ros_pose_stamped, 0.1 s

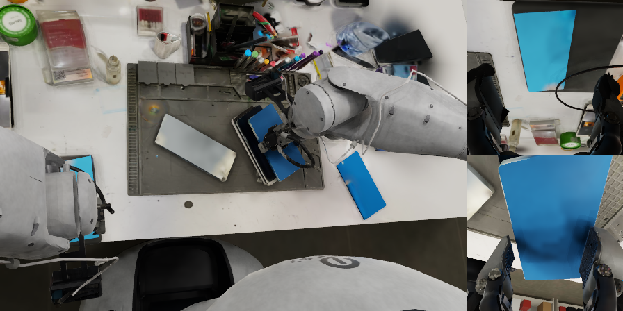R 364 -134 79, 0 0 -100, 42 -91 0, 69. L 210 272 124, 0 0 -100, -9 100 0, 89. Camera 154 199 856, 22 -28 -93, -6 -96 28
right_pose: {position: {x: 0.3638, y: -0.1339, z: 0.0790}, orientation: {x: -0.976, y: -0.216, z: 0.000, w: 0.002}}
right_gripper: {position: 0.0692}
left_pose: {position: {x: 0.2103, y: 0.2724, z: 0.1245}, orientation: {x: -0.046, y: 0.999, z: -0.001, w: 0.002}}
left_gripper: {position: 0.0887}

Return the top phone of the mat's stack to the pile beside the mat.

right_pose: {position: {x: 0.3514, y: -0.1686, z: 0.0884}, orientation: {x: -0.977, y: -0.214, z: 0.001, w: 0.001}}
right_gripper: {position: 0.0525}
left_pose: {position: {x: 0.2104, y: 0.2723, z: 0.1244}, orientation: {x: -0.046, y: 0.999, z: -0.001, w: 0.002}}
left_gripper: {position: 0.0898}
